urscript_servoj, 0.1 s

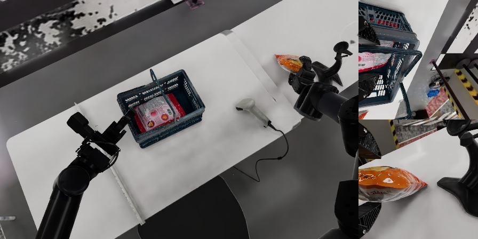R joints -42 -59 87 -40 138 -9 15, 435 -762 66, 56 -59 -58, -31 50 -81, 70. L joints -57 36 -70 -79 120 23 18, 590 7 202, 49 -63 -60, -6 -72 70, 47. Camera 225 17 1068, 27 -17 -95, -54 -84 0
servoj([-0.7375, -1.0229, 1.5259, -0.6995, 2.4067, -0.1525, 0.2646]) # right
rq_move(67) # right
servoj([-0.9909, 0.6276, -1.2295, -1.3711, 2.0996, 0.3991, 0.3061]) # left
rq_move(128) # left

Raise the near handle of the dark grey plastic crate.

servoj([-0.7172, -1.0206, 1.5307, -0.7494, 2.3905, -0.1766, 0.3145]) # right
rq_move(60) # right
servoj([-1.0476, 0.5934, -1.2244, -1.4076, 2.1327, 0.4270, 0.4321]) # left
rq_move(101) # left
